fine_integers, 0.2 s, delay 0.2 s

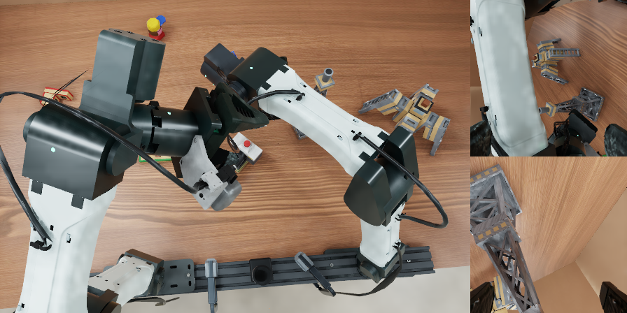R 370 -76 184, 48 -49 -72, 86 13 49, 72. L 169 30 417, 7 -82 -57, -37 51 -78, 67. Camera -4 50 883, 31 -1 -95, -7 -100 -1
37027,-7613,18419,16925,16706,-31,7205,16937,2990,41741,5561,-26286,13966,6721

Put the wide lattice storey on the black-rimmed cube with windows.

35565,-9457,15765,15586,17538,-2313,7204,16962,2979,41715,5562,-26294,13966,6762
